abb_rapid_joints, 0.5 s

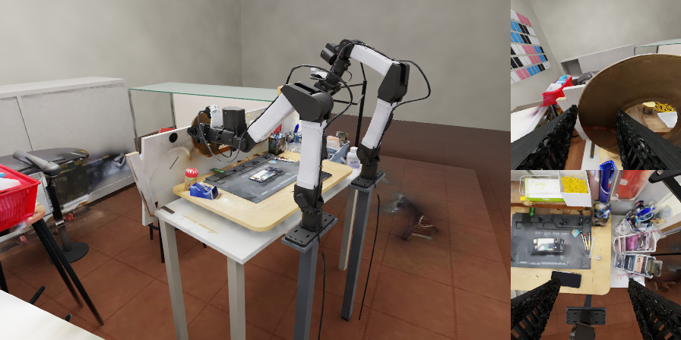R joints -13 76 98 -85 -6 -12, 270 -281 315, 46 0 -89, 1 -100 0, 94. L joints 5 89 43 45 0 13, 469 281 255, 100 9 -2, 8 -97 -22, 51. Camera -370 963 549, 58 -71 -39, -77 -63 0
T_ROB_R: MoveAbsJ [-12.7,76.1,97.9,-84.6,-5.7,-12.1], vmax, fine, tool0;
T_ROB_R: g_MoveTo 94.0;
T_ROB_L: MoveAbsJ [5.3,88.9,43.0,44.8,-0.4,13.1], vmax, fine, tool0;
T_ROB_L: g_MoveTo 50.5;

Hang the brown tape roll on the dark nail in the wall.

T_ROB_L: MoveAbsJ [18.0,96.6,43.7,63.0,16.2,23.5], vmax, fine, tool0;
T_ROB_L: g_MoveTo 45.6;
